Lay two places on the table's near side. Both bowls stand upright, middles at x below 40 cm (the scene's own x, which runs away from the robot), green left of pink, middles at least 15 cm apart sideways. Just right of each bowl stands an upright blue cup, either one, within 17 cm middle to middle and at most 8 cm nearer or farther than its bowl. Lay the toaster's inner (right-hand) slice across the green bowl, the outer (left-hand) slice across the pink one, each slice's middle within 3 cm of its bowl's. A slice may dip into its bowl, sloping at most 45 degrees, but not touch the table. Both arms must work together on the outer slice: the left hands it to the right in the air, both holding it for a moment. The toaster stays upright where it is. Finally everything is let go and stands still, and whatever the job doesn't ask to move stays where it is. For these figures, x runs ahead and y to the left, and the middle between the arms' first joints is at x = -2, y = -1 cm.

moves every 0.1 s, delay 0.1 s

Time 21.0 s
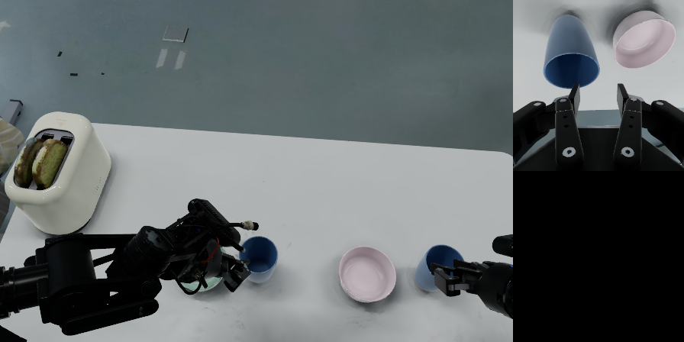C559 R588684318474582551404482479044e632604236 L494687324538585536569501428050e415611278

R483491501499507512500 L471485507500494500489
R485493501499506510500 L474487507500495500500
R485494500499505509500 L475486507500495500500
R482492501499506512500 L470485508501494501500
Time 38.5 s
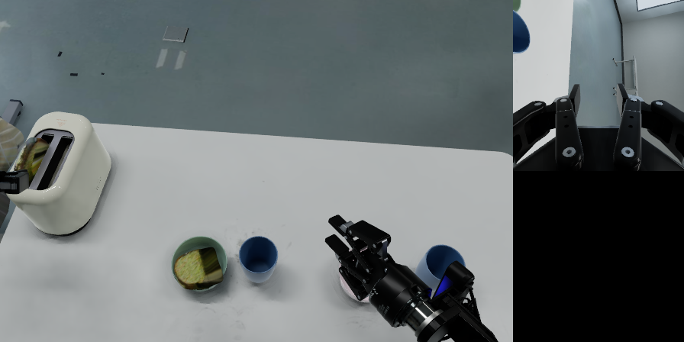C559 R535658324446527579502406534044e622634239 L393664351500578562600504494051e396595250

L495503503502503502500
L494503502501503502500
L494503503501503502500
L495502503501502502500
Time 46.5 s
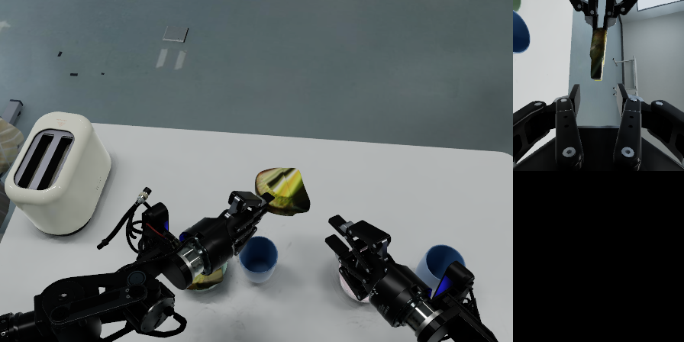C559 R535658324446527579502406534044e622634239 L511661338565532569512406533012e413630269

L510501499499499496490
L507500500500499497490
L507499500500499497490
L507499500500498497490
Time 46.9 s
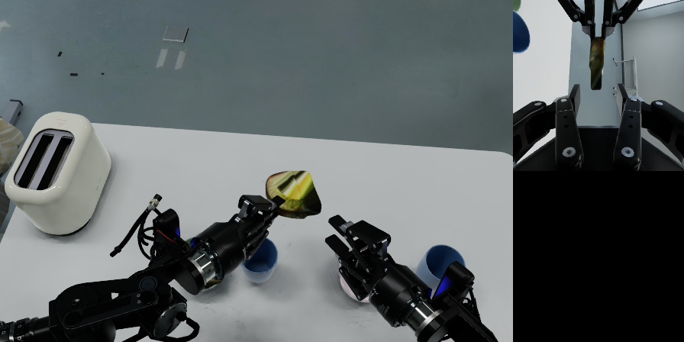C559 R535658324446527579502406534044e622634239 L515662337565530569507406534012e416635268

L507500500500498497490
L506500500
L503500501
Le502505497
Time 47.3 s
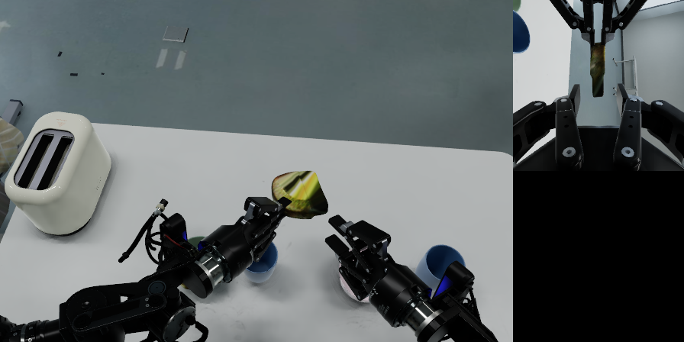C559 R535658324446527579502406534044e622634239 L518662337565528570503406535012e418637268

Le501504497
hold
hold
hold
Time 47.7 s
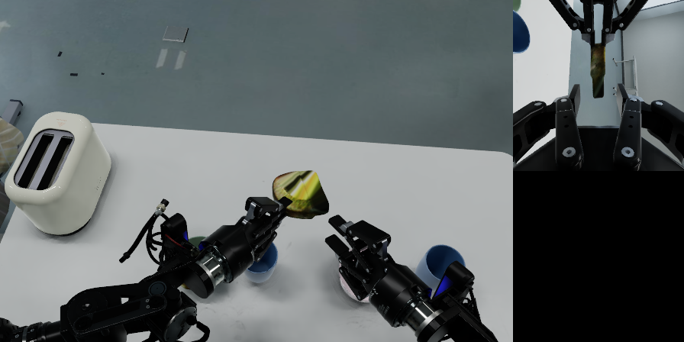C559 R535658324446527579502406534044e622634239 L518662337565528570503406534012e419638268

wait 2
R494503509
R488506516
R490503512
R491502510
R491504512
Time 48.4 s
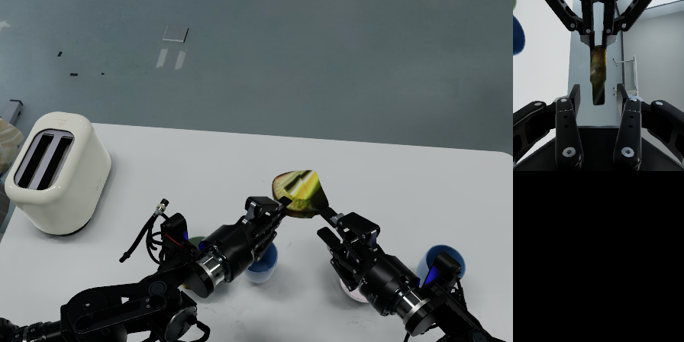C559 R532659329446527579502406534044e619637243 L518662337565528571503406534012e419638268

R491504512
R494502508
R495501506
R495502506e493507502
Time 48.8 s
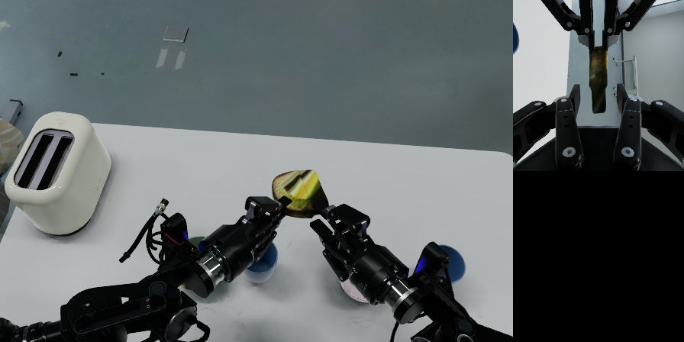C559 R530661333446527580502406534044e616639246 L518662337565528571503406534012e419638268

R495502506e492508502
R496502506
R496502506
R495501506
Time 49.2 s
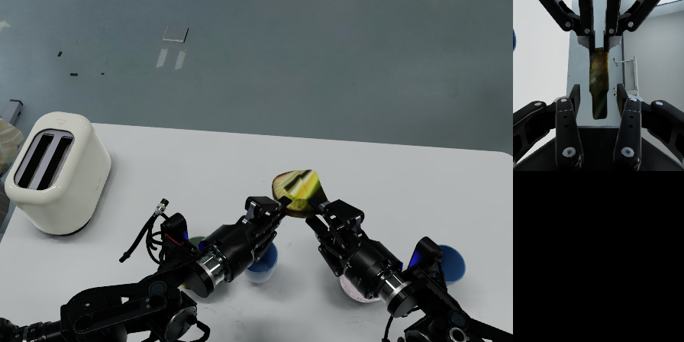C559 R528662335446528580502406534044e614641247 L518662337565528571503406534012e419638268

R496501504
R498500502499500500463
R499500501499500500463
R499499500500500500476
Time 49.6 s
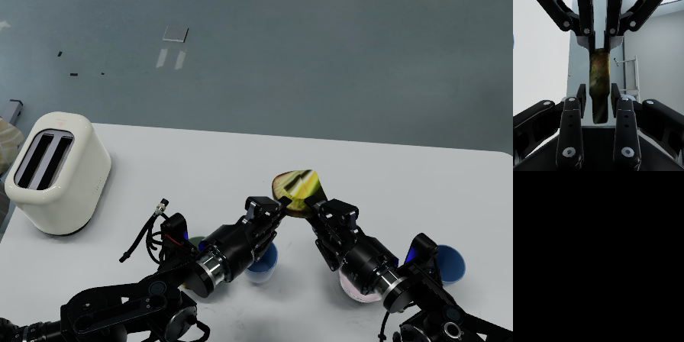C559 R527662336446528579502406535023e613642249 L518662337565528571503406534012e419638268

R499498500501500500492
R499499500501500500494
R499499500500500501494
R499499500500500501495
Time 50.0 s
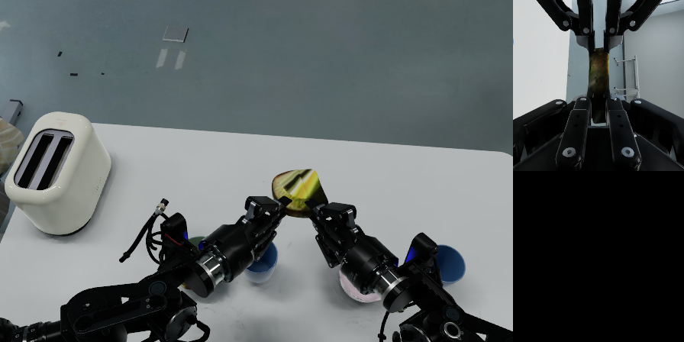C559 R527662336446528580502406534012e613642249 L518662337565528571503406534012e419638268

hold
hold
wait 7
L500500500500500500529
L500500500500500500529
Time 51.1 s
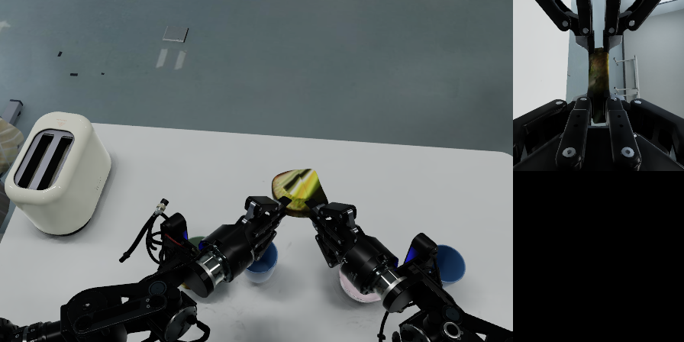C559 R527662336446528580503406534012e612642249 L518662337565528571503406534015e419638268

L500500500500500500522
R503502501 L500500500500500500505
R503502501
R502501501
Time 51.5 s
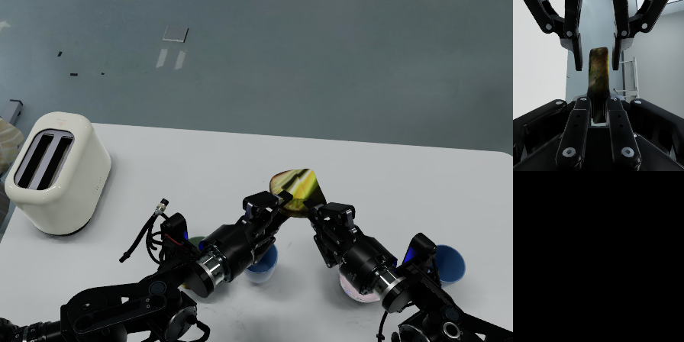C559 R526662336445527579503406534012e612642249 L518662337565528571503406534039e418638268

R502501501
L492497492
L485494484
R512508494499501498490 L475492482500500500540
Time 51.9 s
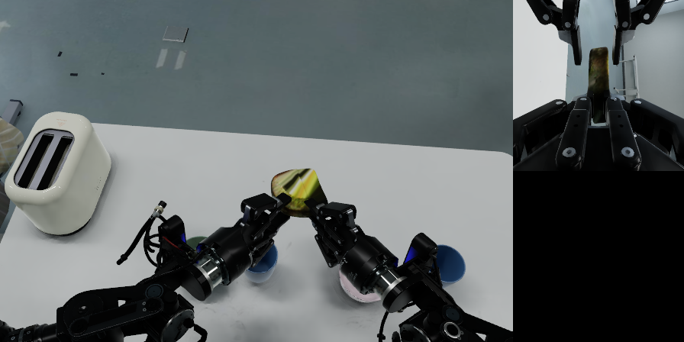C559 R527662336446527580503406534012e613642248 L517661335565528570503406534039e416637266

R524514488498501497490 L470491482500500500540
R521512489 L476494489500499500536
R521512490499502499490 L478497496500499500517
R525514487499502498490 L475497501500500500507
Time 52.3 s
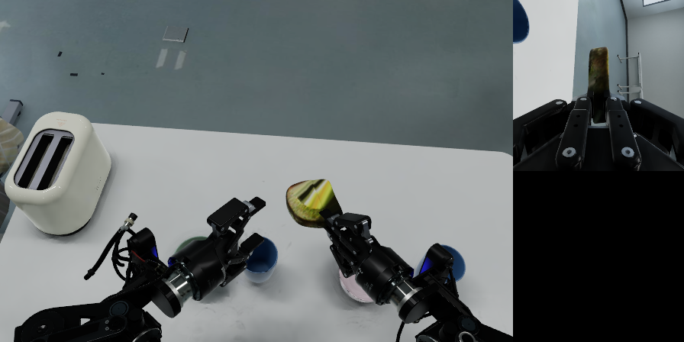C559 R534666333448530580501407536012e617640243 L507658329566528570503406535083e408633260

R529518484498502497490 L470497503
R520512490 L479498502e489492486
R518515490498502499490 L479498503e490492486
R522519487498502498490 L476497502
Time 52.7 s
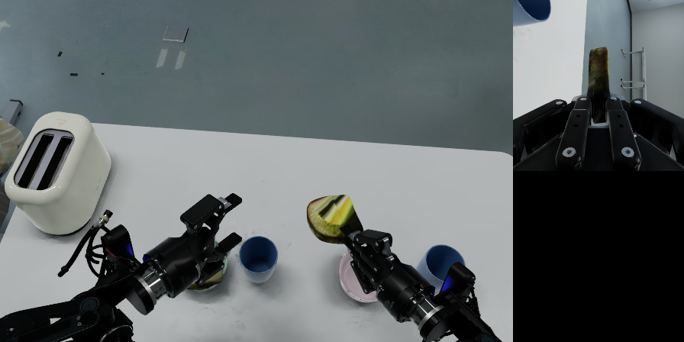C559 R544672328451533581499407538012e622636236 L499657330566528570503406535087e402628254

R526525484498502497490 L470498505
R518517489499502498490 L478499504
R515520489498502498490 L478499504
R517525488498502498490 L475497504
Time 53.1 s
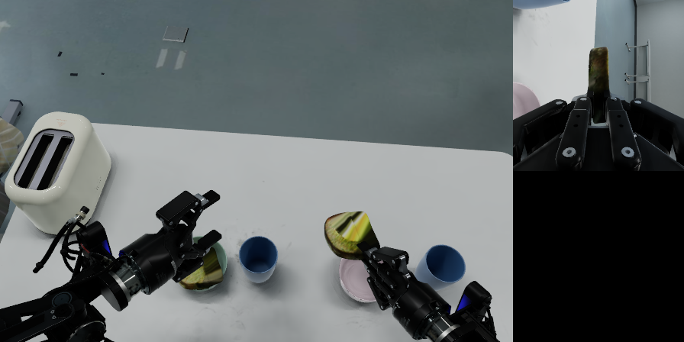C559 R552679323454536581498408539012e624634230 L490656331566528570503406535087e398622250

R519530485497502497490 L471498505
R513521489498501498490 L478499504
R510517491499501498490e498504490 L482499503
R509516492e498505490 L483499503
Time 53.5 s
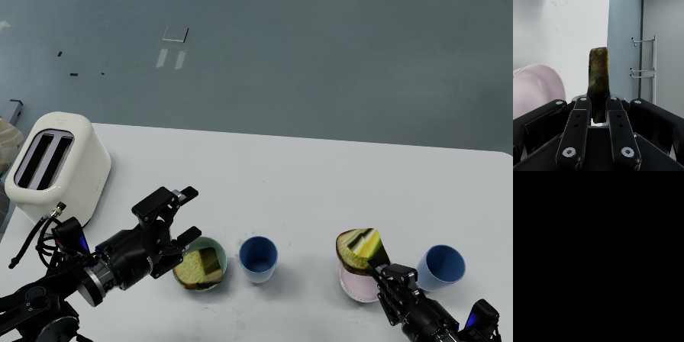C559 R558688319457539581496409542012e624634226 L482655332566528570503406535087e395616246

R508516492499501499490 L484499503
R506513494 L486499503
R504510495499501500490 L489499502
R503508495 L491499502
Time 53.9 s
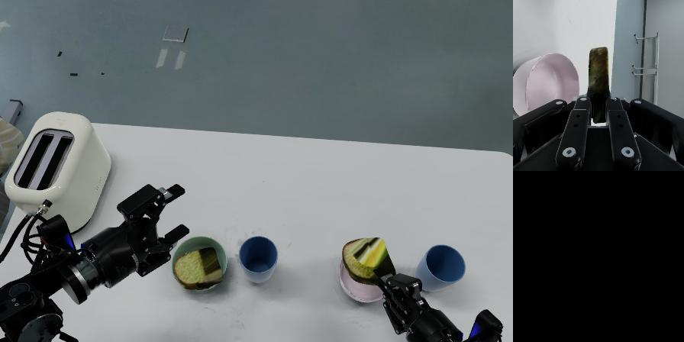C559 R561693317459540582495410542012e624635224 L477655332566528570503406535087e394613244

R503507496 L492499502
R502507496499500499490 L492499502
R502507496 L492499502
R502507496 L493499502
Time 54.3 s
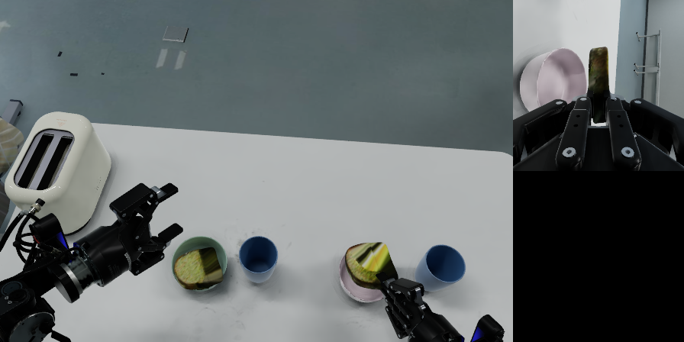C559 R563696315460542582495410543012e624635223 L474655333566528570503406535087e394611243

R501505497 L495499502
R500502498 L497499501
L498499501
L498499501
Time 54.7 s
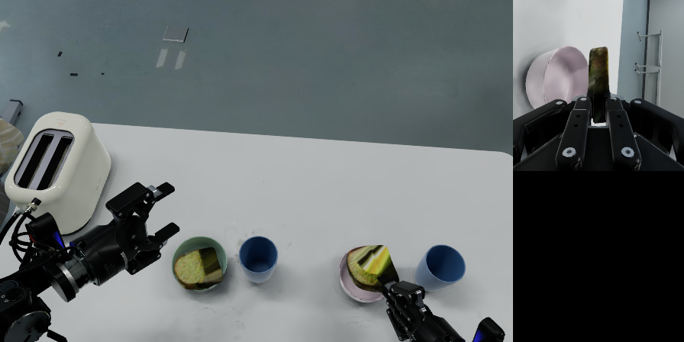C559 R564698315460542582495410544012e624636223 L473654333566528570503406535087e394611243

L498499501
L498499501
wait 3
R499502501493502499490
R498503503486504498490
R496497507485504498490
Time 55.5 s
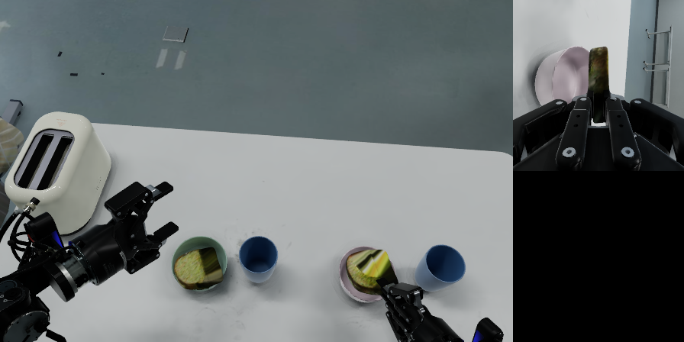C559 R564700314462549579495414551012e624635224 L473654333566528570503406535087e394611243

R496497507486504498490
R497500507486504499490
R496503507485504499490
R496503506492502499490
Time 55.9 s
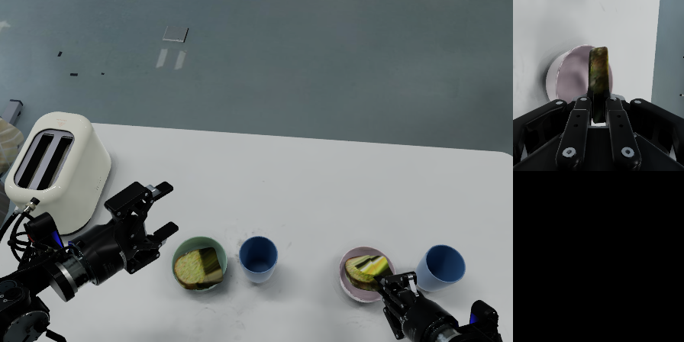C559 R563702315469567567497429570012e624635230 L473654333566528570503406535087e394611243

R496502505
R500507501499501500490
R500506501
R499507501499500500490
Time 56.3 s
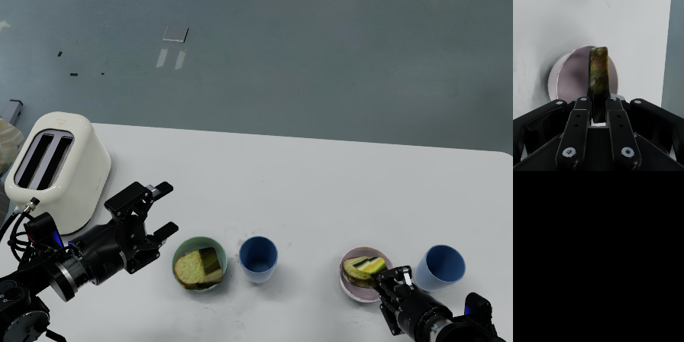C559 R562704316470571564497432573012e623636233 L473654333566528570503406535087e394611243

R499506500
R499502500499500500537
R500500501500500500537
R500499501500500500528
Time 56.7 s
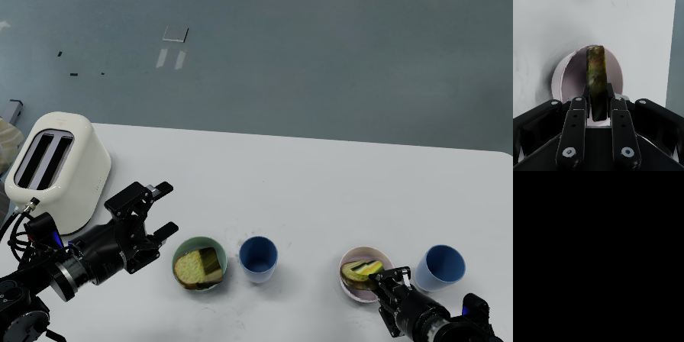C559 R562706316470571563497433574030e622637233 L473654333566528570503406535087e394611243

R499499501500500500509
hold
hold
hold
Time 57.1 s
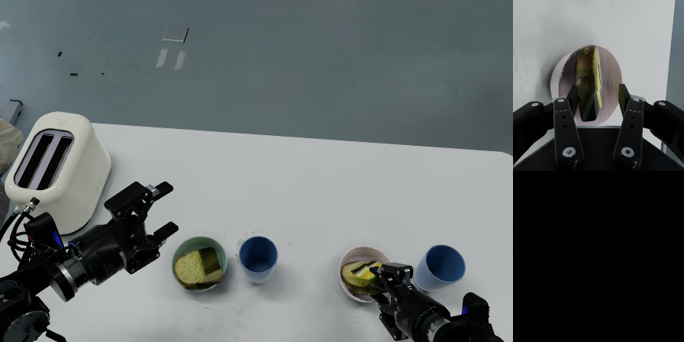C559 R562705316470571563497433574048e623636233 L473654333566528570503406535087e394611243

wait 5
R505490491
R509480482
R516473478502501501540
R517470479504501502540
R523467484509500504527
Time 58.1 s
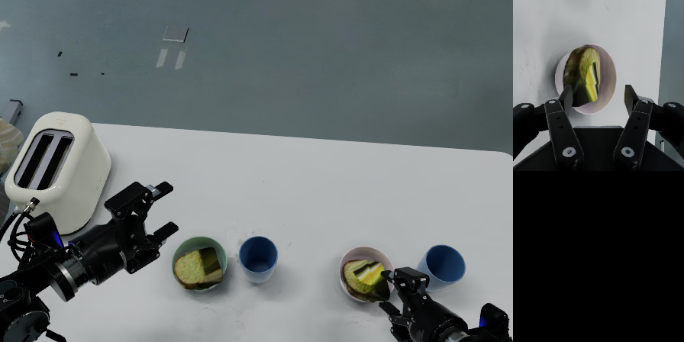C559 R566696310469569565499431573070e627628227 L473654333566528570503406535087e394611243

R527463489514500506508
R531464489514500506500
R530465489514500506500
R519482493508501503500
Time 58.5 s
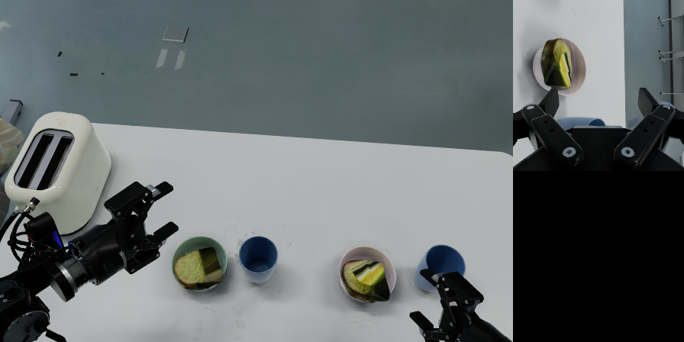C559 R575680306462551577506418557087e632613217 L473654333566528570503406535087e394611243

R509500496
R502501500
hold
hold
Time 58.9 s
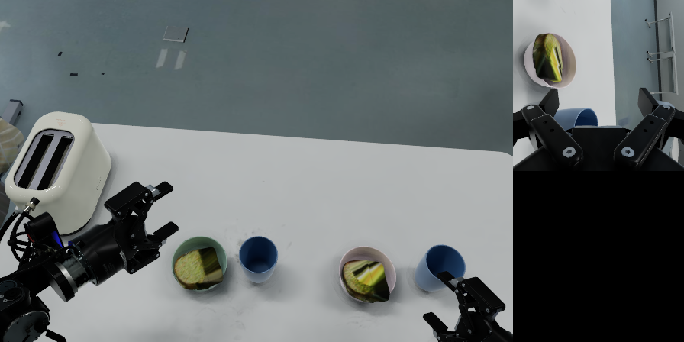C559 R578678305462548580508416554087e632607215 L473654333566528570503406535087e394611243

hold
hold
hold
hold
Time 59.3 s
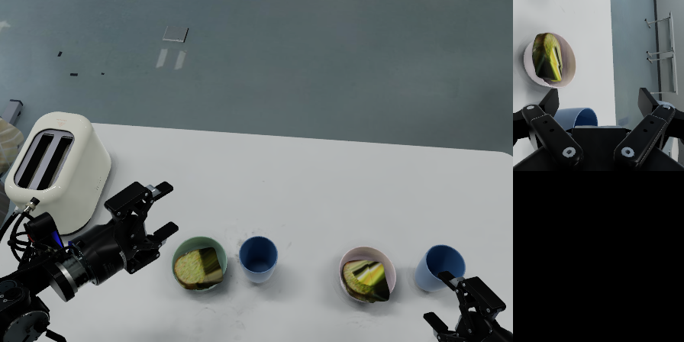C559 R578678305462547580508416554087e632607215 L473654333566528570503406535087e394611243

hold
hold
hold
hold
